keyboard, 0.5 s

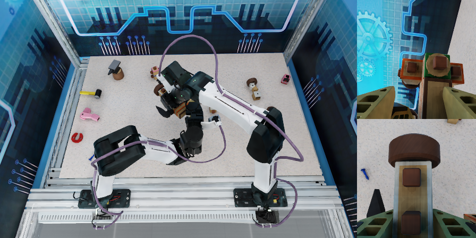R -47 731 505, -37 84 40, 76 2 65, 32. L 52 739 480, 7 -1 100, 13 99 0, 49. Camera 933, -2 87 49, 100 2 0

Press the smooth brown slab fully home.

R> x14 L> d1 r1 w2
